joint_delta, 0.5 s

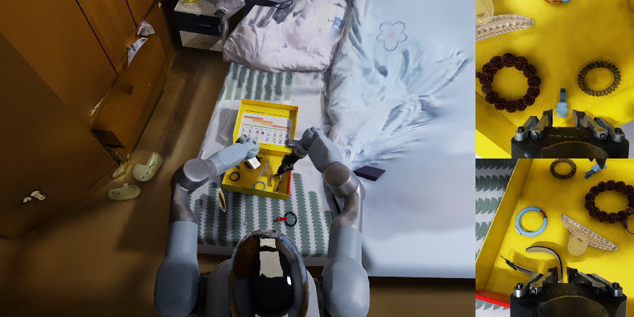R joints 22 74 -102 29 64 6 -71, 598 -136 40, -17 44 -88, 99 6 -16, 14. L joints -27 -85 94 -49 1 4 59, 660 88 34, 26 21 -94, -65 76 -1, 31. Camera -14 37 1267, 50 3 -87, 2 -100 -2

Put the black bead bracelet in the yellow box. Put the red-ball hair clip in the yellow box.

R600431495621491469498501 L446564386429432555599502
